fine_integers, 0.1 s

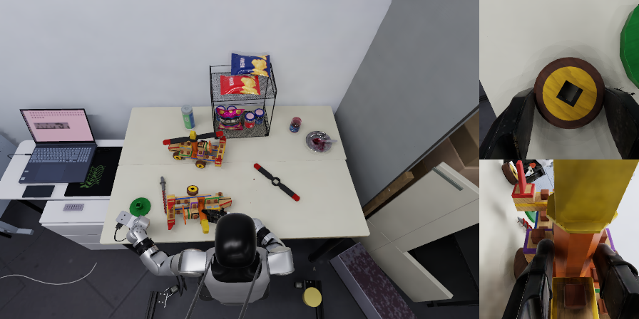R 230 138 95, 18 98 8, 37 -15 92, 28. L 198 453 16, 19 46 -87, 93 -38 0, 51. Camera -157 8 1169, 53 -2 -85, -1 -100 2
22978,13845,9505,-5836,-19399,-21906,2784,19795,45316,1597,-23141,-15580,-6171,5120

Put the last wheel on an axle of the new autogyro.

22992,13830,9508,-5866,-19391,-21919,0,19877,45409,1924,-23150,-15586,-6204,1068
